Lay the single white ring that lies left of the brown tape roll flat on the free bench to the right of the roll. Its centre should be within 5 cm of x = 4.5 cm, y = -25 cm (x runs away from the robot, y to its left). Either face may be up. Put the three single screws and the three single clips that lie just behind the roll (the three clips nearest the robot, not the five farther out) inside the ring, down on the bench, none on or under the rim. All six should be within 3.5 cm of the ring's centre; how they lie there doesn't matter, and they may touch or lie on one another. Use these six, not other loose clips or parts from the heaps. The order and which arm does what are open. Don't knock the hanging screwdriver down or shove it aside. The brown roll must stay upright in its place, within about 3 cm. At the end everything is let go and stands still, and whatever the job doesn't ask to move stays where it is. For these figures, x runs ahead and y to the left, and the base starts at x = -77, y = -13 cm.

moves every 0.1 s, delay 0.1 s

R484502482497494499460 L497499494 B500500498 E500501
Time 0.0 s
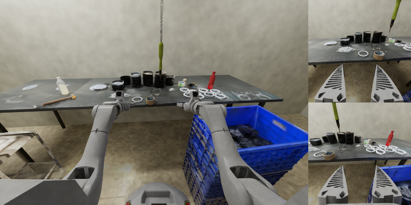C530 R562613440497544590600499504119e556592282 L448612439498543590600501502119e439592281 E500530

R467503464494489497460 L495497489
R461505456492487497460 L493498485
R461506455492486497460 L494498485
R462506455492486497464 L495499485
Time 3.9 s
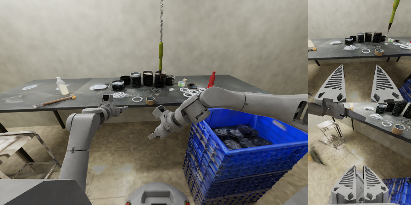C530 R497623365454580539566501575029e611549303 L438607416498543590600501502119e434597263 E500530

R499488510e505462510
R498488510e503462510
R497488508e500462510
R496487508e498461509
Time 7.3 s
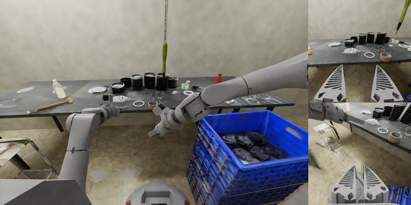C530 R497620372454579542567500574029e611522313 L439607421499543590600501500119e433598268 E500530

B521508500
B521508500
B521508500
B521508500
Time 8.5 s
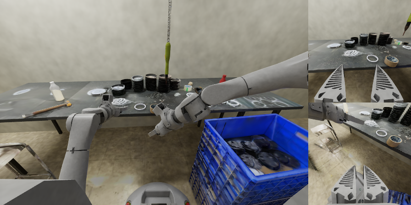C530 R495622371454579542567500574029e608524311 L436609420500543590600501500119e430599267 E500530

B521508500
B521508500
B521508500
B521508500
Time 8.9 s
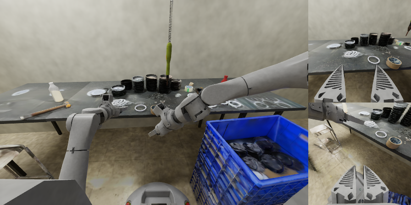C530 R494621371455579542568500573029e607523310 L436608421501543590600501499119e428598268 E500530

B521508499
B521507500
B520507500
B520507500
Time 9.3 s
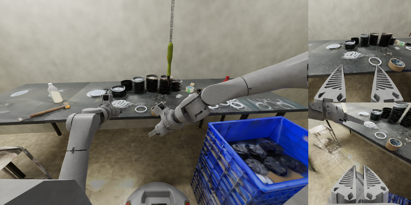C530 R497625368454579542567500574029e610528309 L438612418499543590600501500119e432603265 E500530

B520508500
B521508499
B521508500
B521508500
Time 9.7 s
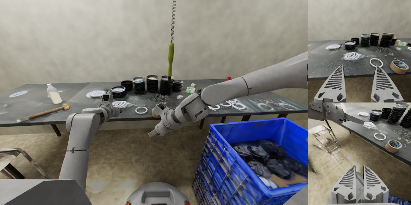C530 R494621371454579542567500574029e608523312 L435608420499543590600501500119e430598267 E500530

B521508500
B521508500
B521508500
B521508500
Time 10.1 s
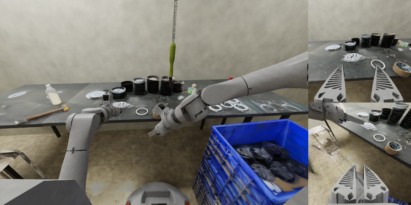C530 R496621372454579541567500574029e610524313 L437608420499543590600501501119e432599268 E500530

B521508500
B521507500
B521507500
B521507500
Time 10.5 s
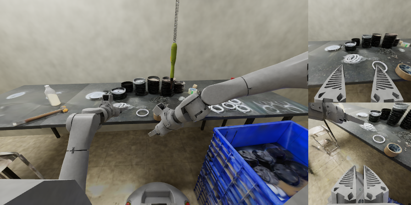C529 R498617372454579542567500574029e612519313 L440604421499543590600501500119e434594269 E500530

B520508500
B520508500
B520508500
B521508500
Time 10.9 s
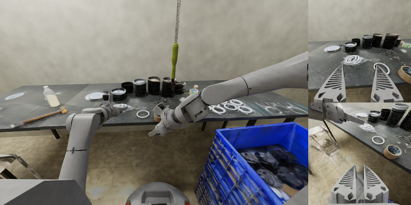C530 R493619372454579542567500574029e607521313 L435606421499543590600501500119e429596268 E500530

B521508500
B521508500
B521508500
B521507500
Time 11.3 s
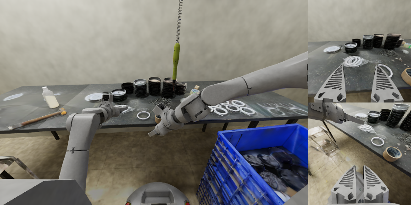C530 R494621370454579541566500575029e608524312 L435608418498543590600501502119e431599266 E500530

B521507500
B521507500
B521508499
B520508500
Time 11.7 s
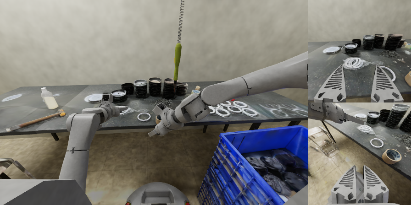C530 R493624370454579541567500574029e607527312 L434611419499543590600501501119e429602266 E500530

B520508500
B520508500
B521508500
B521508500
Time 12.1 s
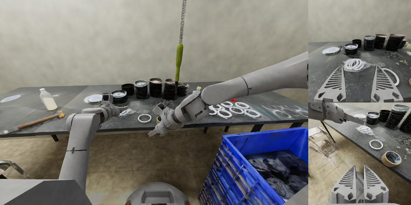C530 R495621374454579542567500574029e609523315 L437608423499543590600501500119e431598270 E500530

B521508500
B521508500
B521507499
B521507500
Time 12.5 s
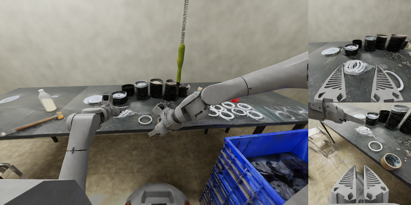C530 R494619371454579542567500574029e608522312 L436606421500543590600501500119e430597268 E500530

B521507500
B521508500
B521508500
B520508500
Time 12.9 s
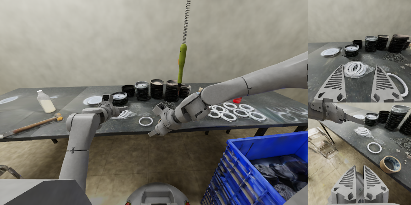C530 R494620370454579542567500574029e607523311 L435607419499543590600501500119e429598266 E500530

B520508500
B520508500
B521508500
B521508500
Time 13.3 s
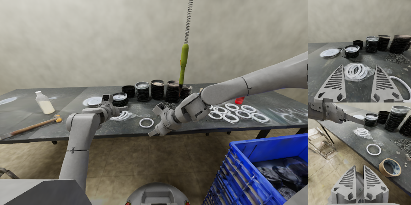C530 R497617374454579542567500574029e610520315 L438604423499543590600501500119e432595270 E500530

B521508500
B521507500
B521507500
B521507500
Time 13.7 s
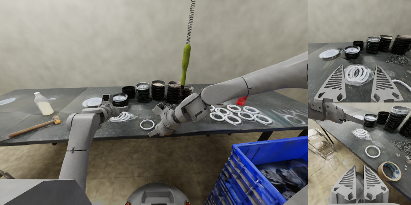C530 R497621369454579541567500574029e611524310 L438608418499543590600501501119e433599265 E500530

B521508500
B521508500
B521508500
B521508500
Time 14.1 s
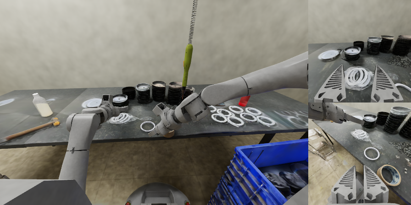C530 R495620371454579541566500575029e610522313 L436607420498543590600501502119e432597267 E500530

B521508500
B521508500
B521508500
B520508500
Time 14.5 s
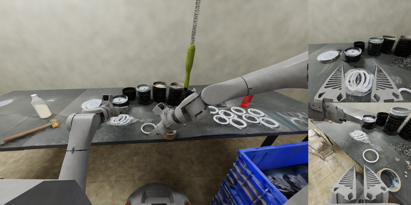C530 R499617373454579542567500574029e612520313 L440604422499543590600501500119e434595269 E500530

B520508500
B520507500
B521507500
B521507500
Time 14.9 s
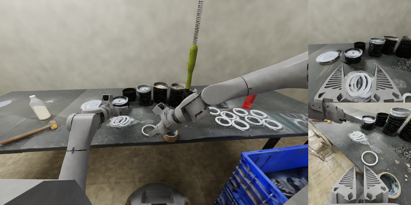C529 R500622374454579542567500574029e613525314 L441609423499543590600501500119e435600270 E500530

B521508500
B521508500
B521508500
B521508500
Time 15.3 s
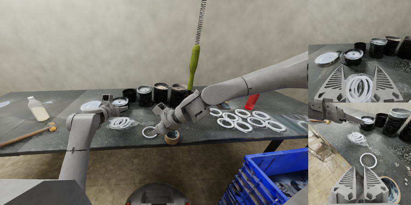C531 R495623369454579541567500575029e609525311 L436610418499543590600501501119e432600265 E500530

B521508500
B516506500
B511505500
B507503500
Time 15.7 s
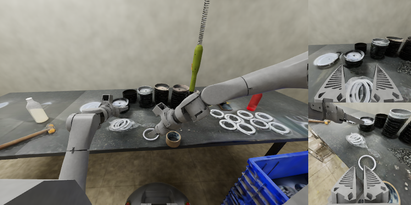C529 R496620372454579541567500574029e610522313 L437607421499543590600501501119e432597268 E500530

hold
hold
hold
hold
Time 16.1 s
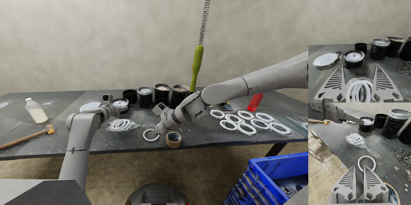C529 R496620371454579541567500574029e609523313 L437607420499543590600501501119e432597268 E500530

hold
R495511503500498500500
R490522506500496500500
R488529506499496500500
R487530506499497500500
R489523504
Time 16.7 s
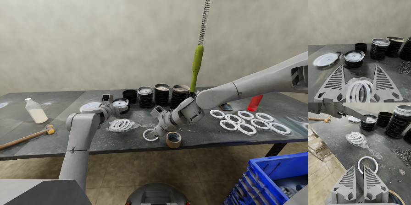C529 R492629375452578540563500577029e606526316 L437607420499543590600501501119e432597267 E500530

R492517502
R495508501
R498503499
R498501499
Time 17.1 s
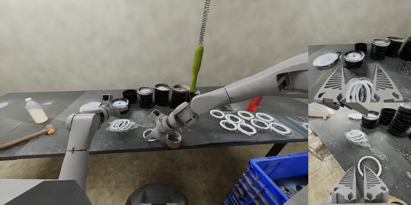C529 R490633376452579539563500578029e602530318 L437607420499543590600501501119e432597267 E500530

R499501499
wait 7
R496505502
R492511504
R491511503
R493508502
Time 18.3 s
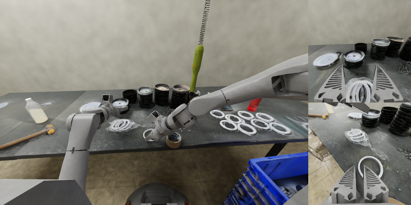C529 R488636377452579539563500578029e601531319 L437607420499543590600501501119e432597267 E500530

R495505502
R496503502
R496501502
R497501501
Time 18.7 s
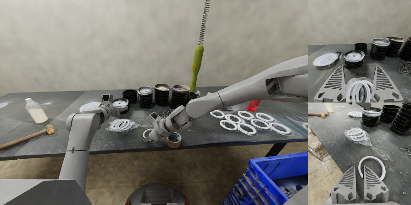C529 R487638378452579539563500578029e599533319 L437607420499543590600501501119e432597267 E500530

R498500501500500500494
R498499500500500500494
R498499500500500500488
R499499500500500500488
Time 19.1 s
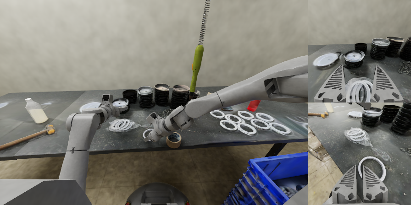C529 R487638378452579539563500578018e599533320 L437607420499543590600501501119e432597267 E500530

R499499500500500500491
R499499500500500500494
R499499500500500500495
R499499500500500500495
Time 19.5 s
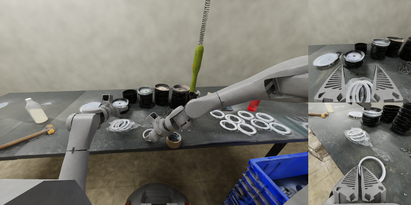C529 R486638378452579539563500578007e598533320 L437607420499543590600501501119e432597267 E500530

R500500500500500500495
R500500500500500500495
R500495500500500500504
R500490500
R507479502500501500500
R514472505500502500500
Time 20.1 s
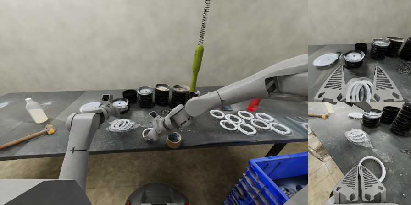C529 R487635378452579539563501578007e600530319 L437607420499543590600501501119e432597267 E500530

R521471509500503500500
R525474510500504500500
R516484505
R506494501
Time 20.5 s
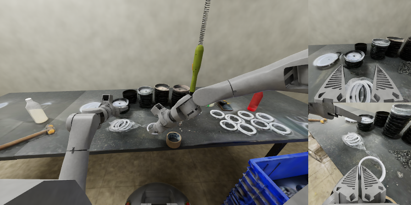C529 R494625382454579541566500575007e605525317 L437607420499543590600501501119e432597267 E500530

R501500498
R501500498
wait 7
R514494503500502499500
R527488505500503499500
R543487507501506500500
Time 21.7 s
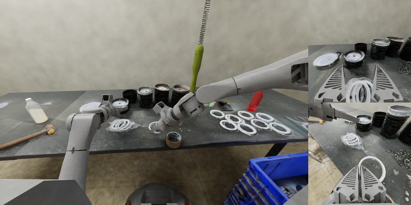C529 R500623382455579541568500573007e609524313 L437607420499543590600501501119e432597267 E500530

R553489507501507500500
R558493506501508500500
R559495506501508500500
R558500504500508501500
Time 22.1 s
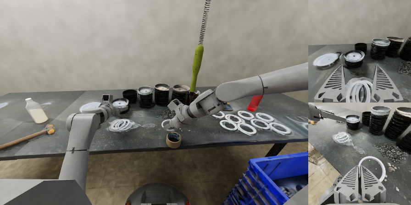C529 R522621383460579546575500566007e621523301 L437607420499543590600501501119e432597267 E500530

R558503504500508501500
R558508502501508500500
R558511501501508500500
R554514500500507500500
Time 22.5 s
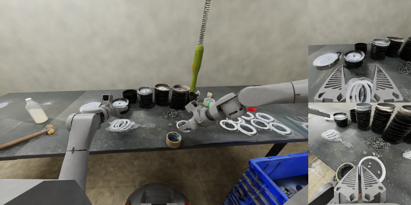C529 R545624384465579550582500558007e629526286 L437607420499543590600501501119e432597267 E500530

R553516501500507500500
R545515502500506500500
R536514501500506500500
R526513500500504500500
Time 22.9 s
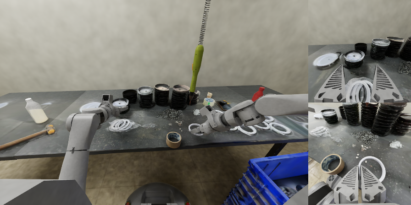C529 R563630384469579553586500551007e632529276 L437607420499543590600501501119e432597267 E500530

R520512500501503500500e501497493
R515511501e501494497
R509497511503501500500
R506500508
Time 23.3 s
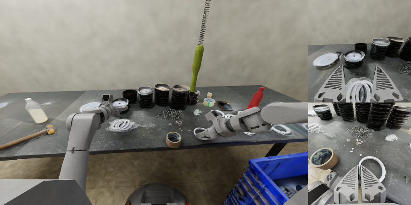C529 R568635383470579554588501548007e633529273 L437607420499543590600501501119e432597267 E500530

R505506502
R504506501
R502505500e499492506
R502504501e499490507
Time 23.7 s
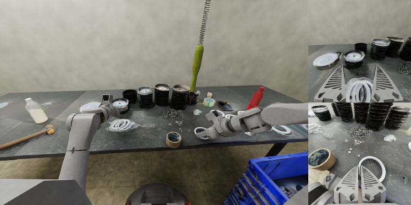C529 R570639382470580553588501547007e633529273 L437607420499543590600501501119e432597267 E500530

R500495509
R500497505
hold
hold
